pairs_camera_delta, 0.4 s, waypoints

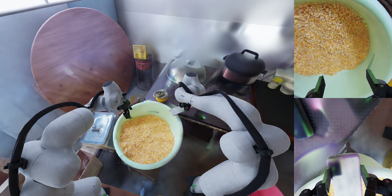R 294 86 1023, 4 69 72, 36 66 -65, 66. L -128 129 989, 33 63 70, -5 -73 68, 87. Camera 1517, -3 -69 -73

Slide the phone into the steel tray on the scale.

R: position x=-157 y=+34 z=-23 rotation rx=+0.8 ry=+11.6 rz=+11.9 grip=-41 | L: position x=+96 y=-11 z=-12 rotation rx=-0.8 ry=-2.1 rz=+0.0 grip=+1
